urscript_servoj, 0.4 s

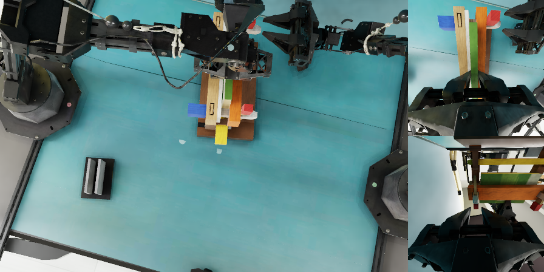R joints -54 36 23 117 87 27, 271 -43 147, -18 97 18, -98 -18 -2, 28. L joints 11 23 -16 14 84 -90, 138 16 173, 24 6 -97, 18 -98 -2, 15. Camera -206 -21 979, 23 6 -97, 26 -97 0
servoj([-0.9419, 0.6277, 0.4063, 2.0403, 1.5162, 0.4743]) # right
rq_move(145) # right
servoj([0.1981, 0.4018, -0.2856, 0.2522, 1.4653, -1.5762]) # left
rq_move(196) # left

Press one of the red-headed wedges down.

servoj([-1.0559, 0.5042, 0.5435, 1.8616, 1.5926, 0.4249]) # right
rq_move(141) # right
rq_move(255) # left
